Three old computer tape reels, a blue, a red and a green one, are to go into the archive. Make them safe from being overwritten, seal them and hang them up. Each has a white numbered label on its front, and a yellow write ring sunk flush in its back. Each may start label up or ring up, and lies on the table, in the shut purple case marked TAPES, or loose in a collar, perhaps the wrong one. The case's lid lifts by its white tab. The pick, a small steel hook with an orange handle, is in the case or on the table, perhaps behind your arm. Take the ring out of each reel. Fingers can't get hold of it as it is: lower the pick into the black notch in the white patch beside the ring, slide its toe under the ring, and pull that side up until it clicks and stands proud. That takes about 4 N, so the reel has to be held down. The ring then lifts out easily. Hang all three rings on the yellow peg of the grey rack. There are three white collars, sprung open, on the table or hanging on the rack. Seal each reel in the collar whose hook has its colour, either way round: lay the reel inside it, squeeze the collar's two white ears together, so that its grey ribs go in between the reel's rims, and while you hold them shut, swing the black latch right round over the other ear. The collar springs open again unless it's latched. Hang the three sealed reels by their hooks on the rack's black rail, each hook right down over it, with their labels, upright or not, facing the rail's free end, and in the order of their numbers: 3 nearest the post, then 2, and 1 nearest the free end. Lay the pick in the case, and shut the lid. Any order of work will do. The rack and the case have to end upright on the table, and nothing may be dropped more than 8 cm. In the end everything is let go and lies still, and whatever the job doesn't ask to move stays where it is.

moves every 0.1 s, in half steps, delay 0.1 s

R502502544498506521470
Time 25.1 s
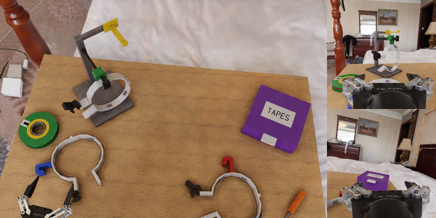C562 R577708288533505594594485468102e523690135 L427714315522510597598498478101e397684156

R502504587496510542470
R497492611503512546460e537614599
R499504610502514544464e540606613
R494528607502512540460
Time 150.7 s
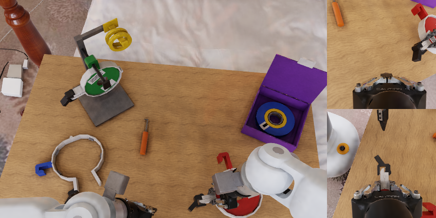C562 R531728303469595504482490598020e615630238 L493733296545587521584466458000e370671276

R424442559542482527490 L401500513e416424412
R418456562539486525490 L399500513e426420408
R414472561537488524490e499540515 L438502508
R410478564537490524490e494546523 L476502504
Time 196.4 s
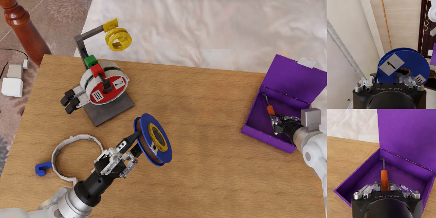C562 R593739372489570571599503513017e615654235 L490662322568452555548586517043e357664263

R504512499
R504504501
hold
hold
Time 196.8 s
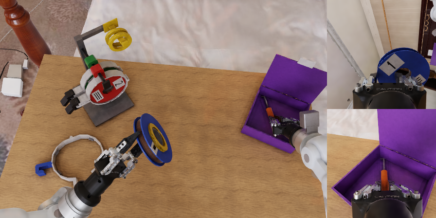C562 R593741372489570571599502513017e615653236 L490662322568452555548586517043e357664263

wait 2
R502502500500500502518
R500500500500500502518
R502502498500502500516
R500502498500500500506
R495502497
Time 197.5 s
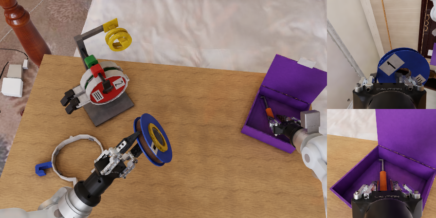C562 R593741372489570571599503513033e615653236 L490662322568452555548586517043e357664263

hold
hold
hold
R505474473
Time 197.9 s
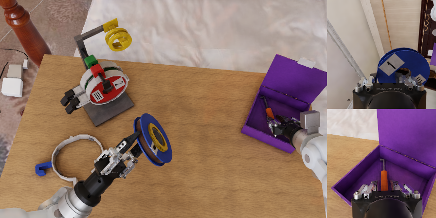C562 R593741372489570571599503513034e616653235 L490662322568452555548586517043e357664263

R510448445
R512420443501500496500
R501406453502500491500
R497392474505498483493
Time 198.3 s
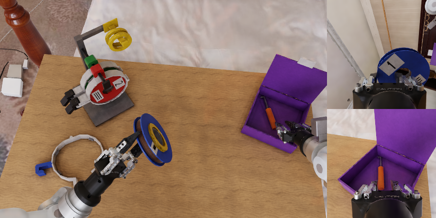C562 R597731362491571570599500512034e619648225 L490662322568452555548586517043e357664263

R498384490505496475493
R498380513503490465488
R503380524502486455492
R505384540501480449488
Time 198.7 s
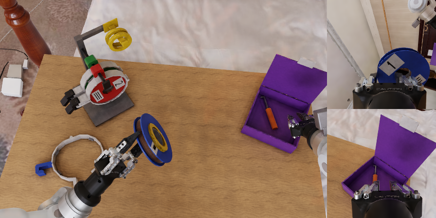C562 R599710360505570571596478516024e620640221 L490662322568452555548586517043e357664263

R503390548496474446492
R519396555489470441490
R532400561487470441493
R535416567484470446493
